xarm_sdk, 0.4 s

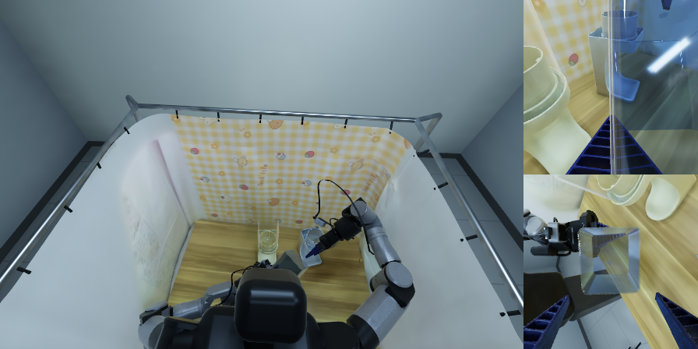R 357 -212 293, -29 71 -64, 44 -49 -75, 102. L 350 -71 162, 63 -72 -31, -75 -66 -1, 2. Camera -60 -7 1278, 66 2 -75, 4 -100 1
right.set_servo_cartesian([356.9, -211.7, 292.7, -130.3, -9.8, 30.3])
right.set_gripper_position(842)
left.set_servo_cartesian([350.3, -71.4, 162.5, -178.1, -72.0, -50.8])
left.set_gripper_position(14)

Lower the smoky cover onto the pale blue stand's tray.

right.set_servo_cartesian([351.8, -196.3, 280.6, -130.2, -9.9, 30.3])
right.set_gripper_position(850)
left.set_servo_cartesian([350.3, -71.4, 162.4, -177.9, -72.0, -51.0])
left.set_gripper_position(0)
